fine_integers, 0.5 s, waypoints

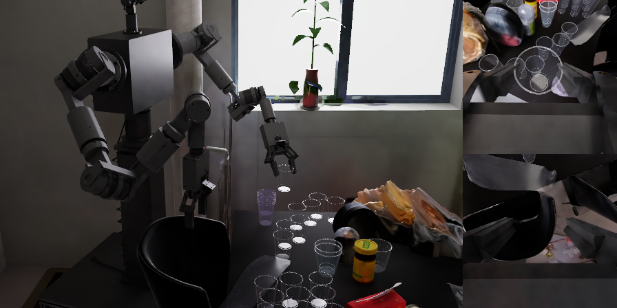R 392 -484 271, -2 -1 -100, -1 -100 1, 74. L 503 113 203, 43 -48 -76, -76 -65 -1, 60. Camera 926 -1682 949, -32 88 -34, 94 34 0
39198,-48415,27094,31320,-121,-376,7420,50313,11340,20313,24666,-11294,9047,5980

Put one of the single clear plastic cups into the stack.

39198,-48416,27094,31326,-120,-357,7420,44594,5924,21778,23094,-13440,8429,6130
